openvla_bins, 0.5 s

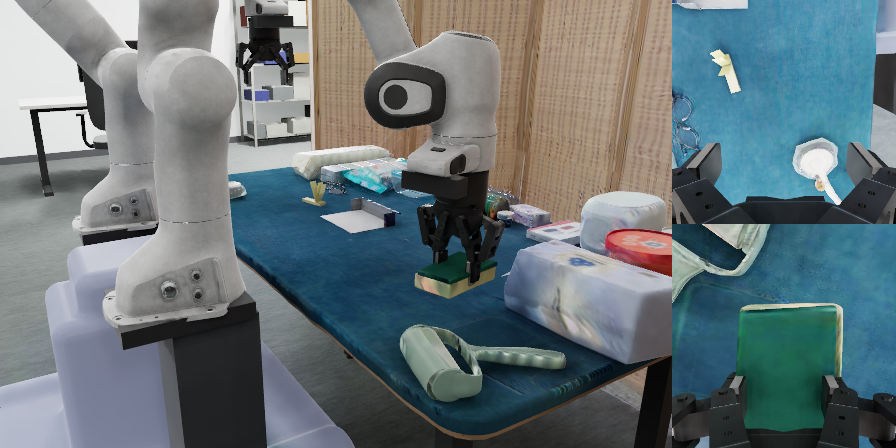R 178 67 843, 1 95 31, -69 -21 69, 44. L -174 -352 1418, 1 95 30, -89 15 -44, 85. Camera 411, -1 -95 -30

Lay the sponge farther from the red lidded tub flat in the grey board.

103 97 219 127 67 109 11 128 128 128 128 128 128 255
